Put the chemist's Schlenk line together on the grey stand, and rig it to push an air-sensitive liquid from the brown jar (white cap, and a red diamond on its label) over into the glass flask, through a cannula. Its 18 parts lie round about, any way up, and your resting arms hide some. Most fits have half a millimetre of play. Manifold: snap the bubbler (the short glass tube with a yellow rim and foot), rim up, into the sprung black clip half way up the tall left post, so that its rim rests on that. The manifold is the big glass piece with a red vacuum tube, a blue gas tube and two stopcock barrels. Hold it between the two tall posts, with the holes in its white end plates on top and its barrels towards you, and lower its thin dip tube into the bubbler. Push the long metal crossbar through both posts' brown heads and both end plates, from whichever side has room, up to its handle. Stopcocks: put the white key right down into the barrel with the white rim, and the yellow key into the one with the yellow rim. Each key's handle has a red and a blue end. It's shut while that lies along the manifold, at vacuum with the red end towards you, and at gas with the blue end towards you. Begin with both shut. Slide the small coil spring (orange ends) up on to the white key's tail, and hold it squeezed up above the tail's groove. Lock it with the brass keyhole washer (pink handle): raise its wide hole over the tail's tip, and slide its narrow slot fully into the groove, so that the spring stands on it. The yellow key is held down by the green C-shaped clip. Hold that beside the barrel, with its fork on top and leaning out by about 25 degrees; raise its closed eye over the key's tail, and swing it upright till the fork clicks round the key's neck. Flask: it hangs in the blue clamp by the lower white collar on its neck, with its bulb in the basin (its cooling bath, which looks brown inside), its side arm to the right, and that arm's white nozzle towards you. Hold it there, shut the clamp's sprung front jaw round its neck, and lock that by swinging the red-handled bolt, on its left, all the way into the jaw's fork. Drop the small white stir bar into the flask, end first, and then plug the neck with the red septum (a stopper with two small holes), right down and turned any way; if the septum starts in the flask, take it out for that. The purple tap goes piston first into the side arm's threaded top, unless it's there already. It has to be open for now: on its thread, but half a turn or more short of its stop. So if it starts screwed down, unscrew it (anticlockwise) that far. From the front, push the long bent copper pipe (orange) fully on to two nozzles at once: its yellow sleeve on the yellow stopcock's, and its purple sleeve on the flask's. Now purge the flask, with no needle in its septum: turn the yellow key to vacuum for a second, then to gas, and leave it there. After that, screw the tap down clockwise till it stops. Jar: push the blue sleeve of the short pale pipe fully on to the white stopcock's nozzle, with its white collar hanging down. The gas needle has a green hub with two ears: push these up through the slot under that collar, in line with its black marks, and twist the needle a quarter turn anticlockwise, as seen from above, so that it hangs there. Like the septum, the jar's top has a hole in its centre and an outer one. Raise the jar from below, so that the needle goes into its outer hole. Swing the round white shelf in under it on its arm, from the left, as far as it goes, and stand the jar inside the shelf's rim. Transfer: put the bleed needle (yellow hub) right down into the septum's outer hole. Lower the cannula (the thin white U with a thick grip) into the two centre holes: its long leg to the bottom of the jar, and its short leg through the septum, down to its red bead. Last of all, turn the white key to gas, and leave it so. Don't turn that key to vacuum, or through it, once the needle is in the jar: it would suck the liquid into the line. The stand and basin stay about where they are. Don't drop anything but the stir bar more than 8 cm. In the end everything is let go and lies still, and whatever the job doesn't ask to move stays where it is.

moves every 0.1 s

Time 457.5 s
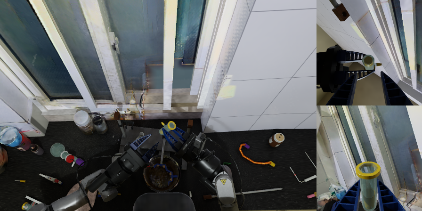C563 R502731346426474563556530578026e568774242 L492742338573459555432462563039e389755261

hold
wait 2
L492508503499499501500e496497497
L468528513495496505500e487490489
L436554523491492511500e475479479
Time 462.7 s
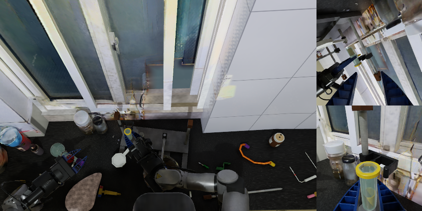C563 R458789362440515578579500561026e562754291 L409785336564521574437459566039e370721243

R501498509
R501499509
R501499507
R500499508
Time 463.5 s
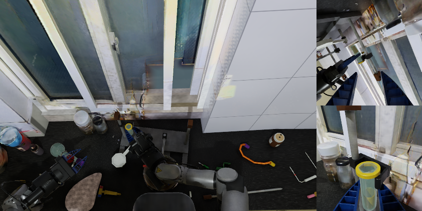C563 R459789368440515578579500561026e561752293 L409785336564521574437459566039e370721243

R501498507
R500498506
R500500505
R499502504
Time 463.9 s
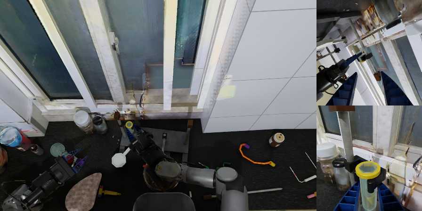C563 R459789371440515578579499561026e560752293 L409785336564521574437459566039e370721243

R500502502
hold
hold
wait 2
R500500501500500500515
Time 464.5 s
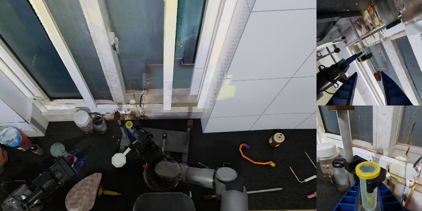C563 R459789371440515578579500561026e560752293 L409785336564521574437459566039e370721243

R500500501500500500515
R500500500500500500512
hold
hold
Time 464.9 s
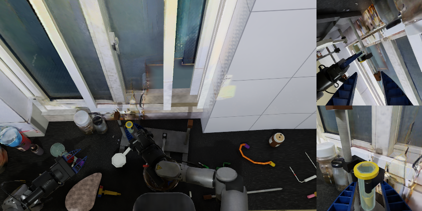C563 R459790371440515579579499561039e560752293 L409785336564521574437459566039e370721243

hold
R503499494e506500498
R512497482e518500494
R521497473e528501489
R518498475e524500490
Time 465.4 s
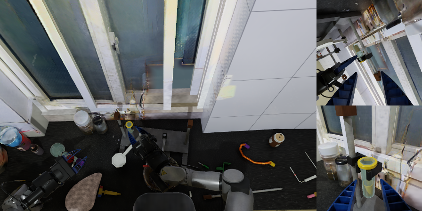C563 R463788366440514579579499561039e566752291 L409785336564521574437459566039e370721243

R509500487e511500495
R502501496
hold
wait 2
L500501498501501501500e500501499
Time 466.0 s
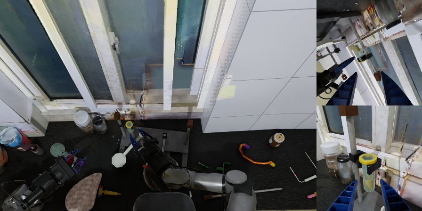C563 R466788362440515578579500561039e569752290 L409785336564521574437459566039e370721242

L500503494503502505500e500501497
L501507489506505509500e500502494
L502510484509508513500e500503492
L500513479512510517500e500503490
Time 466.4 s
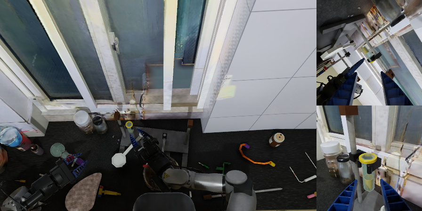C563 R466788362440515578579500561039e569752290 L410788331567525570452442566039e370722240

L497516474514511520500e500502487
L495519470515513523500e500502484
L492522467516515525500e501502482
L488523464517517527500e501500481
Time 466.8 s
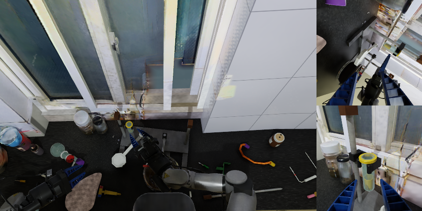C563 R466788362440515578579500561039e569752290 L408797318571536561493417556039e370722234

L484525460517518528500e501498480
L480525458516520528500e502497479
L475526456515521528500e502496479
L471524456514521528500e503494479
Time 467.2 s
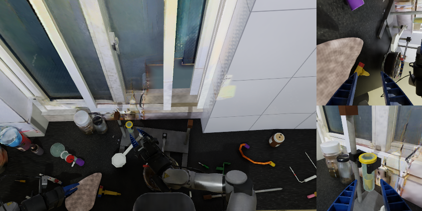C563 R466788362440515578579500561039e569752290 L400807300568554549545416530039e371721226

L469523455511521527500e503493479
L467520455510521525500e503493481
L467516457508521522500e503492483
L467514460505519520500e503493485
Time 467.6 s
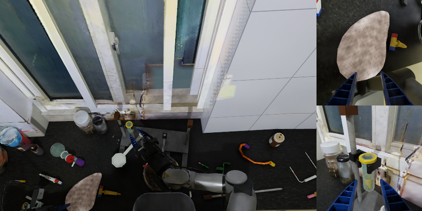C563 R466788362440515578579500561039e569752290 L387816281559573536578437499039e373718219

L470510466504516517500e503493487
L474507471503513513500e503493489
L481505477501510510500e502495492
L489503486500506506500e502497495
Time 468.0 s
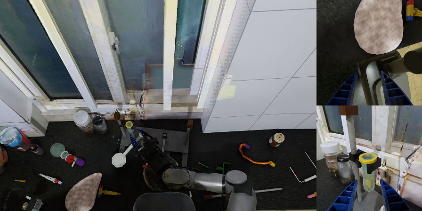C563 R466788362440515578579500561039e569752290 L378818270550582528586453482039e374715215

L496500495e501499498
hold
hold
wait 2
L473502494503503509500e501499496
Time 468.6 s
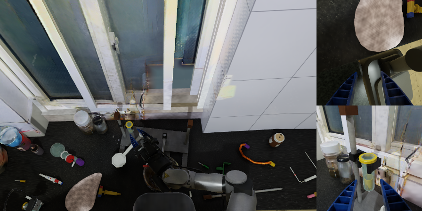C563 R466788362440515578579500561039e569752290 L376818269548583528587456479039e374715214

L413499480506510529500e503493490
L368488464504515542500e505487486
L389480464500512535500e504489489
L451487483499503515500e502494494
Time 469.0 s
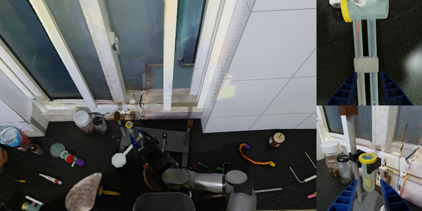C563 R466788362440515578579500561039e569752290 L337815256512596524593498463039e376711210

L491496497
hold
hold
hold
L500500500500500500529
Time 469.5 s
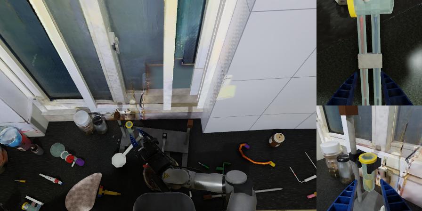C563 R466788362440515578579500561039e569752290 L334814255510597524593500463039e376711210

L500500500500500500529
L500500500500500500517
hold
hold
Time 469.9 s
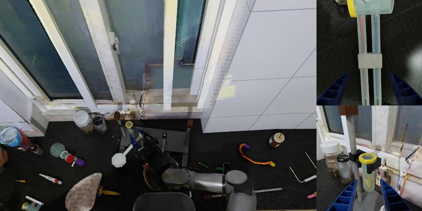C563 R466788362440515578579500561039e569752290 L334814255510597524593500463068e376712210

hold
L501508502e500505501
L503524505e499517504
L506537508e498525508
L507532509e499521508
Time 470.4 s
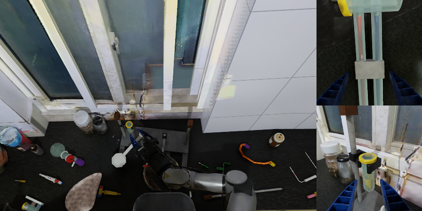C563 R466788362440515578579500561039e569752290 L336823257510597524593500463068e375717212

L504515505e500510503
L500504501
hold
hold
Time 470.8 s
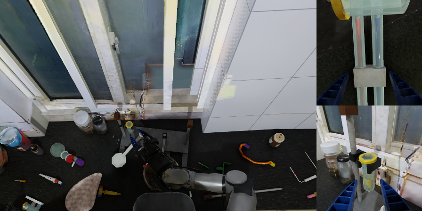C563 R466788362440515578579500561039e569752290 L336826258510597524593500463068e375720213

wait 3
L501502500
L501505501
L500506502
L500505502
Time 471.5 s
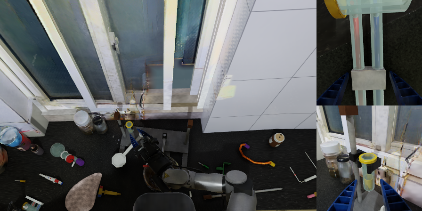C563 R466788362440515578579500561039e569752290 L336827258510597524593500463068e375721213

L500503501
hold
L499500500500500500460
L499500501500500500460
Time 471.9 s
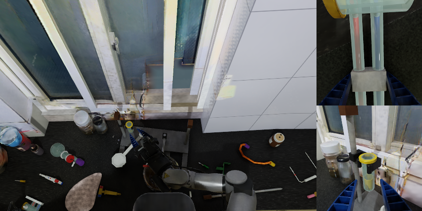C563 R466788362440515578579500561039e569752290 L336828258510597524593500463053e375722214

L500500501500500500460
L500500500500500500460
L500500500500500500460
L500500500500500500460
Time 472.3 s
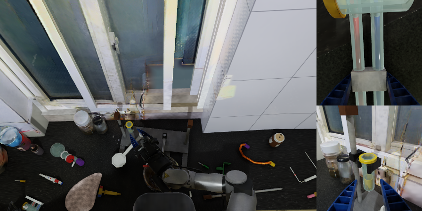C563 R466788362440515578579500561039e569752290 L336828258510597524593500463052e375721213

L500486500
L500471500
L498466502
L498470502
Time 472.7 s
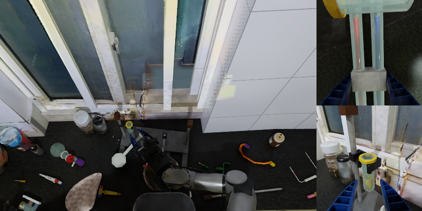C563 R466788362440515578579500561039e569752290 L337820258510597524593499463052e375715212

L499484501
L498494502
L499498502
L499498503
L499498503
L499498503
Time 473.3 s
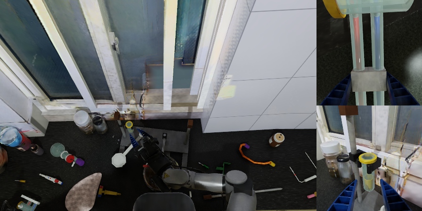C563 R466788362440515578579500561039e569752290 L337816258510597523593499463052e375712211

L499498502
hold
hold
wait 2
R505496500502501500500e502501498
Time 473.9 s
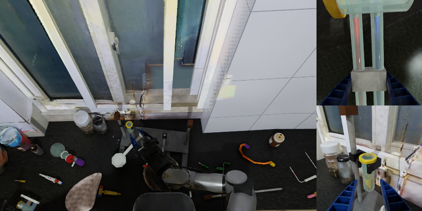C563 R466787362440514579579499561039e570752289 L336815258510597524593500463052e375712211

R517485499508505499500e508503493
R533470496515510498500e515506485
R546456490519514499500e521508479
R556446483521517502500e524508474
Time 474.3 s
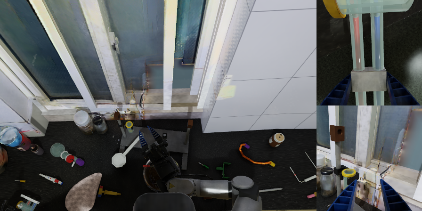C563 R482772360454494589588485545039e576755284 L336815258510597524593500463052e375711211

R562440477521518503500e525506473
R561444474518517504500e523504474
R552454476514515504500e518502478
R534473483508510503500e511502486
